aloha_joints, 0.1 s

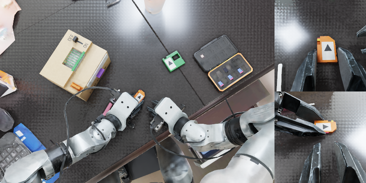R joints -42 -65 111 -16 56 -34 -38, 224 -116 23, 73 42 -53, 49 -87 -1, 17. L joints -58 34 -95 1 -63 2 17, 260 -80 9, 41 -74 -53, -88 -48 0, 26. Camera 142 -47 720, 19 -6 -98, -35 -94 -1
[-1.015, 0.586, -1.658, 0.020, -1.093, 0.037, 0.288, 0.31, -0.741, -1.136, 1.935, -0.283, 0.976, -0.599, -0.669, 0.20]

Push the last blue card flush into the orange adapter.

[-1.027, 0.601, -1.650, -0.015, -1.103, 0.060, 0.303, 0.00, -0.741, -1.136, 1.935, -0.283, 0.976, -0.599, -0.669, 0.20]
